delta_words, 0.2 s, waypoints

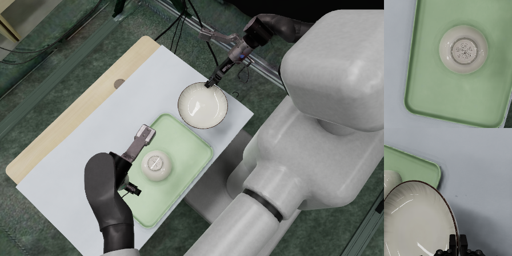R 61 985 478, -60 71 -36, 20 57 80, 5. L -201 905 105, -9 100 3, 88 9 -47, 70. Camera 1100, 0 95 30, 100 0 0

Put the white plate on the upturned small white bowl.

R left 1 up 3 near 1 tipaway 0 close 5 L right 0 tipaway 0 open 1
